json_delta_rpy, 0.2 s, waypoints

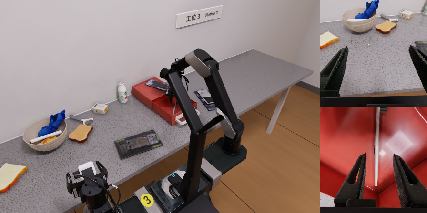R 379 -293 66, 11 -11 -99, -73 -68 0, 36. L 127 318 187, 99 -7 -9, -7 -100 -5, 95. Camera -393 373 800, 65 -47 -60, -59 -81 0

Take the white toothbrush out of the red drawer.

{"right": {"position": {"x": -0.3, "y": -0.9, "z": -5.3}, "rotation": {"roll": 0.1, "pitch": 0.5, "yaw": -0.7}}}
